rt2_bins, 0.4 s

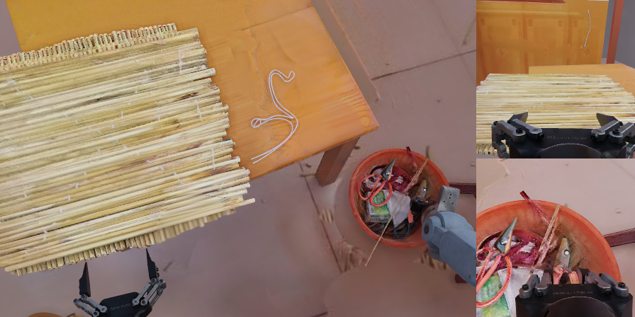R 383 -523 81, 41 -30 -86, -57 -82 1, 36. L 420 216 569, 95 -13 -27, -14 -99 0, 104. Camera 196 77 1530, 31 -12 -94, -36 -93 0

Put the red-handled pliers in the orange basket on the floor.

0 131 127 129 128 128 128 255 128 128 128 128 128 128 0
